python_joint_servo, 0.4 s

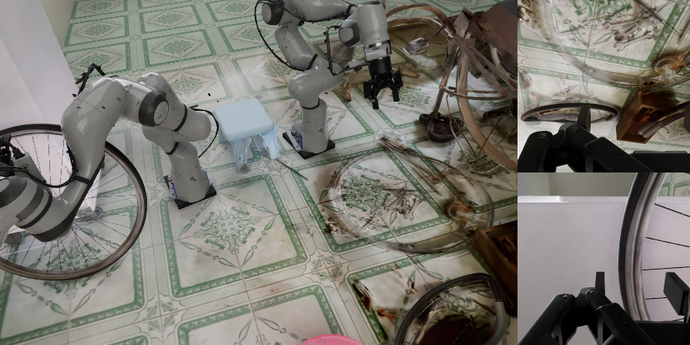R joints -31 27 -23 -81 -64 45 21, 123 -777 541, -98 20 1, -1 -1 -100, 62. L joints 3 -62 9 -160 4 126 5, 350 364 403, 47 -1 -88, -1 100 -1, 89. Camera 1171 -513 1160, -67 30 -68, 46 89 -6
right.servo_j([-0.537, 0.475, -0.408, -1.413, -1.115, 0.787, 0.373])
right.gripper.move(0.062)
left.servo_j([0.050, -1.082, 0.149, -2.788, 0.063, 2.195, 0.089])
left.gripper.move(0.089)

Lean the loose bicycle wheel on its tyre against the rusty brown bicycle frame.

right.servo_j([-0.541, 0.308, -0.419, -1.633, -1.113, 0.847, 0.451])
